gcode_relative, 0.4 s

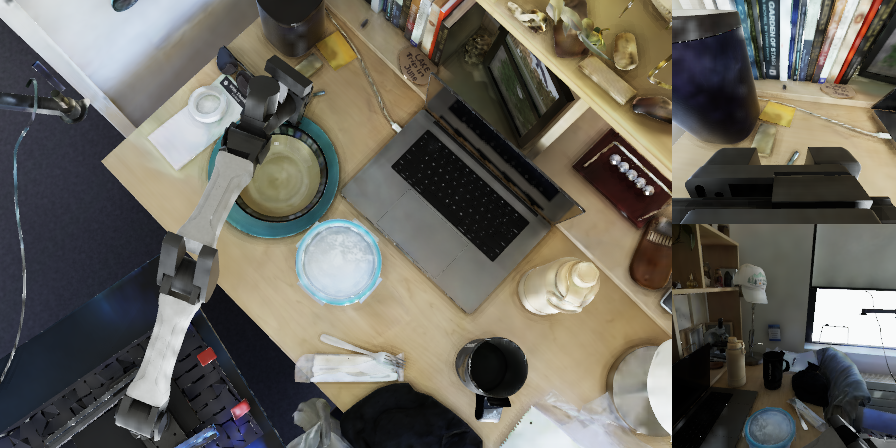R 619 348 12, 84 21 -49, 27 -96 4, 17. Camera 366 -99 1454, 10 13 -99, 80 -60 0

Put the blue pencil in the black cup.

G91 G1 X-11.8 Y7.4 Z-2.5 A-0.7 B1.5 C-2.3 S17.1
